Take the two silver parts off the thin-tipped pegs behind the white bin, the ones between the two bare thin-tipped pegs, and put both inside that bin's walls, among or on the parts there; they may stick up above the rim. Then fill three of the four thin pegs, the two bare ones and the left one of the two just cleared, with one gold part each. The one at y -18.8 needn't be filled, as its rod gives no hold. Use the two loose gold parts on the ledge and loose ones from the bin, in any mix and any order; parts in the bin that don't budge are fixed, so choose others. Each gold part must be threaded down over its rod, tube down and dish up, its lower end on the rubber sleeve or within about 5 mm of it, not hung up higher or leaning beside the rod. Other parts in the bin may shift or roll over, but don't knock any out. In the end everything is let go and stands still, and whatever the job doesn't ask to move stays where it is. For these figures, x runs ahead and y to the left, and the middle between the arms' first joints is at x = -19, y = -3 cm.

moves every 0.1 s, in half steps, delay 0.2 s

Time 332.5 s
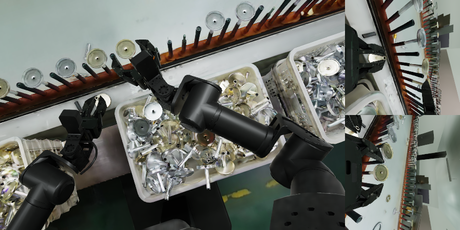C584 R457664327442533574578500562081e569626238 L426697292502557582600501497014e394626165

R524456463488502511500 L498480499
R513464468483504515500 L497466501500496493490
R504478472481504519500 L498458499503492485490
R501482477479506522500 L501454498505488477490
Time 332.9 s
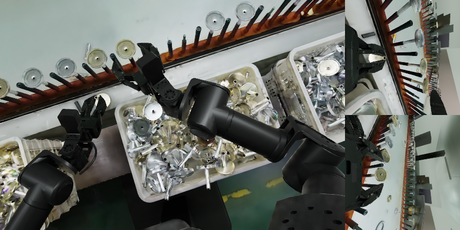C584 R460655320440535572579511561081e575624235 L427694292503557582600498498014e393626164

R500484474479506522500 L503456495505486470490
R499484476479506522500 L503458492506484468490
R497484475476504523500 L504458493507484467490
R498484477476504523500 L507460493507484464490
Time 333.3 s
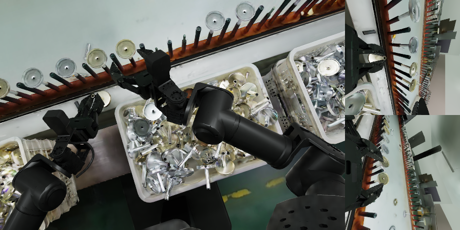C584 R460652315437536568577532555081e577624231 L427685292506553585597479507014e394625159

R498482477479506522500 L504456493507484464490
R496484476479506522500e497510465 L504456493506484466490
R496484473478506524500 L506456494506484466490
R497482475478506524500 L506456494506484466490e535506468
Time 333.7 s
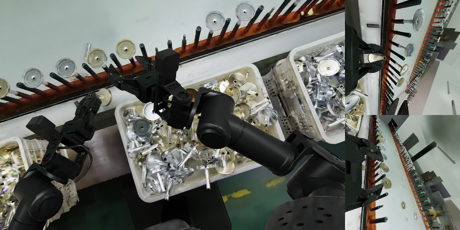C584 R459650310433536565573550547081e577625227 L429677291509548587589457515014e397625154

R497484475479504522500 L506458494506482466490e538506467
R496484476479504522500 L503458495507482464490
R496484476476506523500 L504458493508484465490
R497482475476506523500 L504456493507484467490
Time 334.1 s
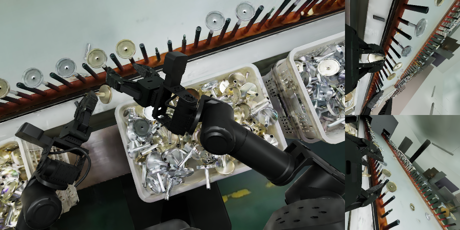C584 R458646305429535561563570533081e577626220 L431668290510541591570433523014e403626148

R497482475479506522500 L506458494506484466490
R497484475479506522500 L505456496507482464490
R496484473478504524500 L504456493507482464490
R496484476478504524500 L507456493506484466490
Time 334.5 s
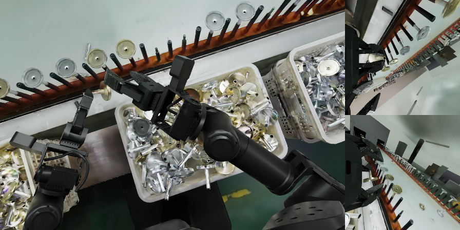C584 R457643299426533558552584518081e576627214 L433659289509534594548416526014e410626143

R498484477477506521500 L506456494506484466490
R496484476477506521500 L505456496507484464490
R497484475478506524500 L504458493507484464490
R500490486486502515500 L500474496503490481490
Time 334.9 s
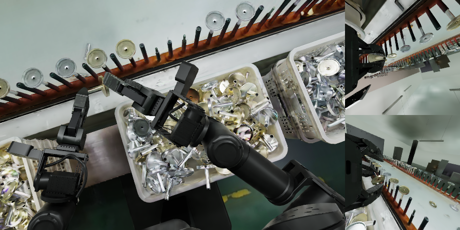C584 R456640295423531556540592504081e576627209 L434651288507529595525407526014e417627140

R499494487488502511500 L502478497504490483490
R499490487487504513500 L502474497504490479490
R498490484487504513500 L508474495504490476490e507498493
R499492490493502507500 L502484497503494488490e489498498
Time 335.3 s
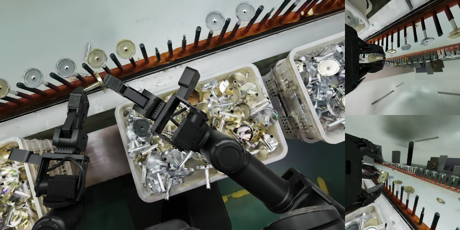C584 R455638291421528554527596491081e575627204 L435645288503525597505403525014e424627138

R500494493493502507500 L508486498503498492490
R500492493492502509500 L504484498502496489490
R500494493493502507500 L502484497503494488490
R500494496494502506500 L502490497502496489490e491498499
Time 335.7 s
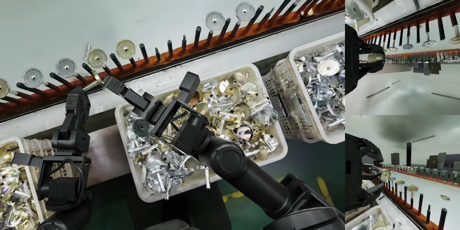C584 R455637289420526554522596486081e574627201 L436642287501523597496403523014e424626137

R500494496494502506500 L501490498501496491490e483500504
R500494496494502506500 L504486500501496491490
R499494494494500506500 L506484499501496491490
R499496497 L503492499502498494490
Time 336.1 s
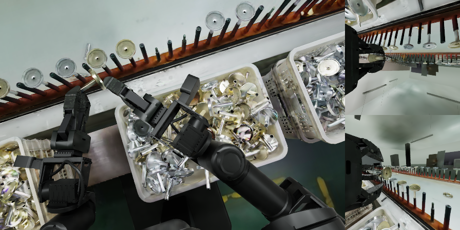C584 R455636288419525553518597481081e574627199 L436640287499522598488403522014e425626137

L501498498e488498500
Le487498501
hold
hold
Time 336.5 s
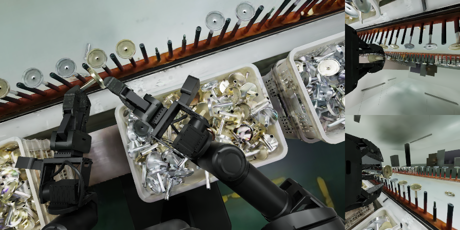C584 R455636287419525553516597480081e573627199 L436639287499521598485403521014e425626137

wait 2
R482504512
R467508522
R463508524
R479502515
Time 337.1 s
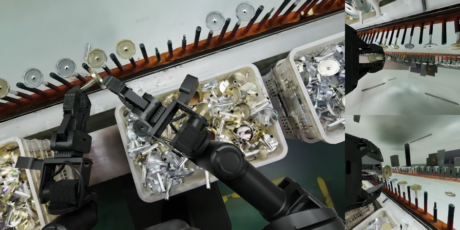C584 R453636289419525553516596479081e572628200 L436639287499521598485403521014e424626137

R482502512
R480506513
R480506513e493506529
R484504511e498504529
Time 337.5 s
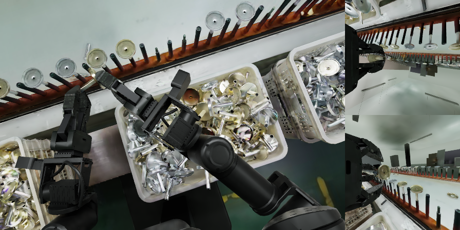C584 R448637292419525553516597479081e567631203 L436639287499521598485403521014e424626137

R486502507
R488502507
R490504508500498500500
R490504508
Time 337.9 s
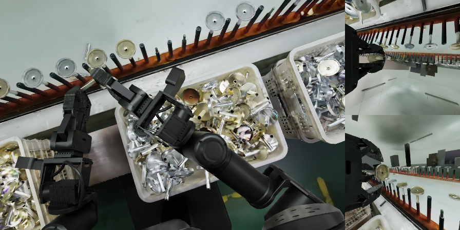C584 R445638293419525553516597480081e566632207 L436639287499521598485403521014e424626137

R490502508
R492500505500500500468
R494502501500500500468e506498516
R497502501500500500473e507498514
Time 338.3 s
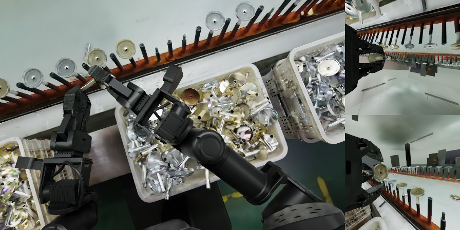C584 R444638295418524552516597480079e565632209 L436639287499521598485403521014e424626137

R497502501501498498486
R499502502500500500486
R500502500500500500486
hold
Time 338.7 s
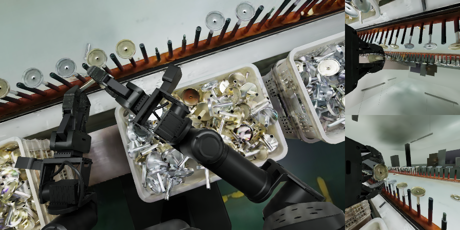C584 R444638295418524552516597480064e565632210 L436638287498521598485403520014e424626137

hold
L501500498500500500533
L501500498500500500533
L498500499500500500528
L496500500500500500513e482500502
R515502510503500495490 L479498481e468484484
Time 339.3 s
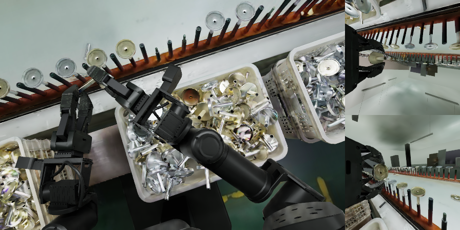C584 R444638295418524552516597480064e566632211 L437638287499521598485403521038e424626137

R532504521508502491490 L466494464
R553504532515504481490 L453492451492498497500
R564506534519504474490 L451488447485498493500
R541502522513502484490 L464486467492498495500
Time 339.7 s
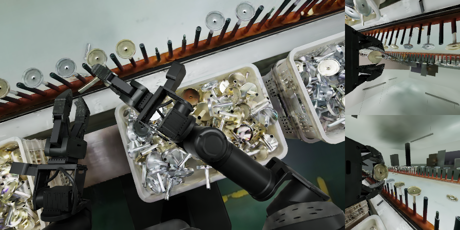C584 R448639297420526554520596483064e568631212 L433638282500522598484404522046e419623133

R541504522514502483490 L475482479485498490500
R555506526522504474490 L479476481475498484500
R543502523515502481490 L482468491488496490500
R542506520513502480490 L481468493486496489500
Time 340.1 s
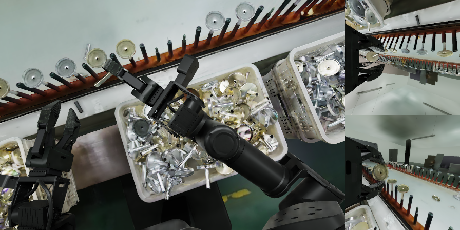C584 R457640303425531559534594494064e575628214 L428636275503534594476409534046e414618129

R557506530520504473490 L481474485473498480500
R543502523516504482490 L482464495487498487500
R542504520514502483490 L481462497489496488500e517532537
R555506526519504474490 L483472486474498481500e518548564
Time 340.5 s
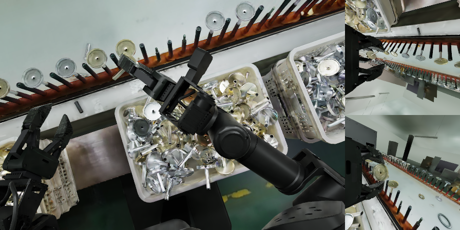C584 R467641308432535564549587503064e581624216 L427632272507548588467418547046e413620132

R544504521515504481490 L481464500487496487500
R540504519514502483490 L485474509
R556506527519504474490 L493496503
R543504523515504481490 L494498501
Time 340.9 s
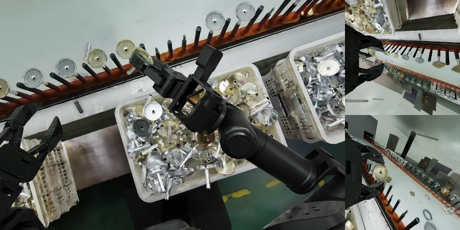C584 R476643312439537570560579511064e586621217 L425627270512557581460428556046e414626141

R542506520515502481490 L494498501
R556506527520504473490 L496500500e517504499
R544506521513504480490 L496500500e520504499
R544508521512504482490 L493502500
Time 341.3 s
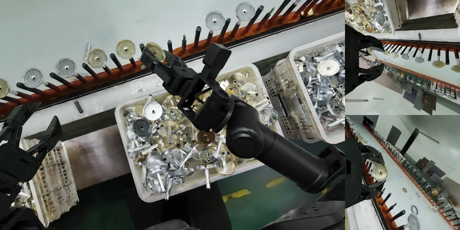C584 R485643317446537576572567519064e590617218 L425627270512557582460427556046e415627141

R557508530519504474490 L493502500
R545506522515504481490 L494502501
R545508519515504481490e510490492 L496502500
R558510528519504474490 L496502500
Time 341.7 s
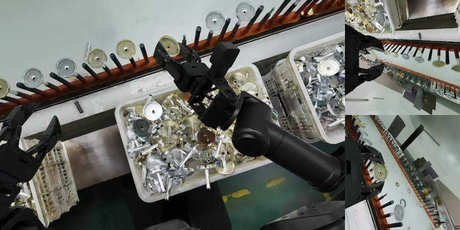C584 R495644322454536581582551524064e594613219 L425626270511557582460427556046e417627141

R544508521512504482490 L496502500
R540508523513504480490 L494502501
R549508531520504473490 L494502501
R536508521514502483490 L496502500
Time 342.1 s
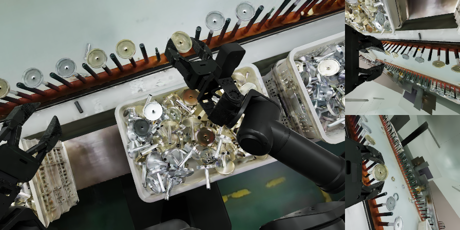C584 R503645326460533586589537527064e596611219 L425627270511557582460427556046e417627141

R518512528514504483490 L496502500
R509514537517504478490 L497502501
R503512535514504483490
R497504531510502488490
